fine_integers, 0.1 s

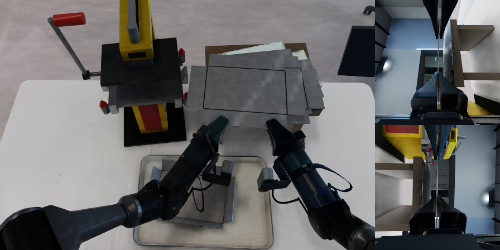R 346 -156 251, 91 41 -1, 1 0 100, 2. L 351 -45 251, 83 -56 0, 0 -1 -100, 2. Camera -3 2 878, 49 4 -87, 3 -100 -3
34633,-15574,25121,9838,15236,15094,198,35075,-4469,25061,-8751,16266,-16355,195

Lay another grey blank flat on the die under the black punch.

34410,-10704,25289,9549,15555,15537,0,34400,509,25147,-8926,15956,-15986,0
